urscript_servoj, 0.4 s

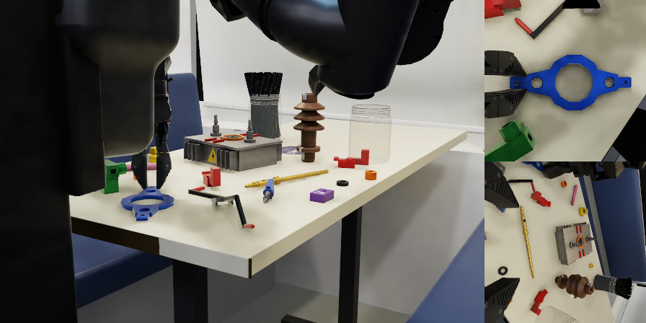R joints 49 -48 -60 -146 -44 43 62, 313 -266 202, 36 70 -62, 89 -46 0, 101. L joints -81 43 -110 -148 -1 52 -65, 166 56 16, -16 -12 -98, -59 81 0, 20. Camera -680 -699 297, 83 53 -21, 54 -84 0
servoj([0.8491, -0.8457, -1.0490, -2.5422, -0.7606, 0.7520, 1.0854]) # right
rq_move(15) # right
servoj([-1.4221, 0.7547, -1.9280, -2.5818, -0.0088, 0.9007, -1.1301]) # left
rq_move(207) # left

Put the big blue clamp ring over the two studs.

rq_move(14) # right
servoj([-1.4479, 0.7613, -1.8901, -2.6215, 0.0164, 0.9303, -1.1576]) # left
rq_move(234) # left
